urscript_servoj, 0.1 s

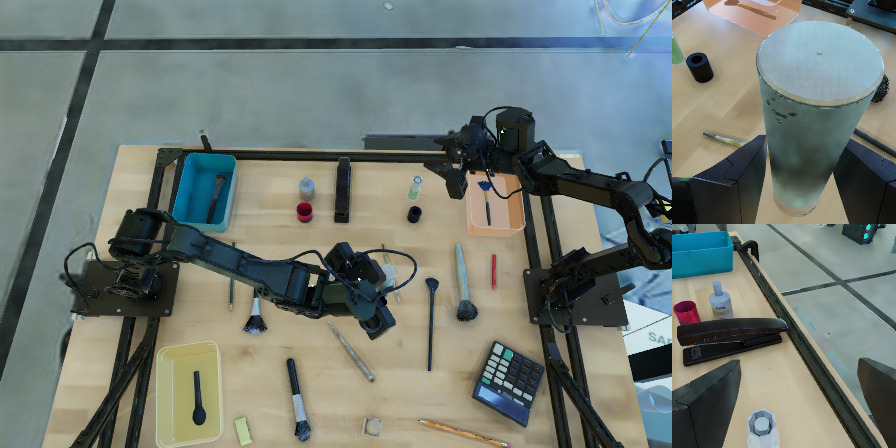R joints -57 80 36 15 -31 -18, 276 -183 170, 37 83 -42, 92 -39 3, 62. L joints -11 112 80 -12 -32 -28, -16 -62 149, 40 -69 -60, -86 -50 1, 33. Camera -297 22 1046, 41 1 -91, 2 -100 0
servoj([-0.9960, 1.3899, 0.6284, 0.2644, -0.5460, -0.3073]) # right
rq_move(56) # right
servoj([-0.1879, 1.9611, 1.3907, -0.2025, -0.5627, -0.4819]) # left
rq_move(150) # left

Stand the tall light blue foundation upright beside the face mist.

rq_move(54) # right
servoj([0.0018, 1.8665, 1.3030, -0.3663, -0.6830, -0.7150]) # left
rq_move(255) # left
